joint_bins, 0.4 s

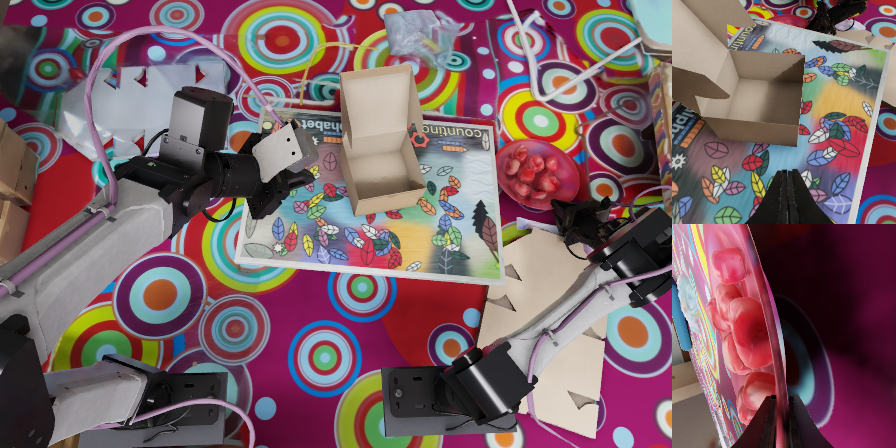R joints -56 174 117 -10 -54 27, 407 -599 36, 80 25 -54, -52 -17 -84, 6. L joints -20 82 49 -13 41 34, 298 -1 376, 25 -80 -54, -95 -31 1, 0. Camera 1 1 944, 37 -7 -93, -3 -100 7

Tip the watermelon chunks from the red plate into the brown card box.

126 107 95 164 108 152 0 128 128 128 128 128 128 0
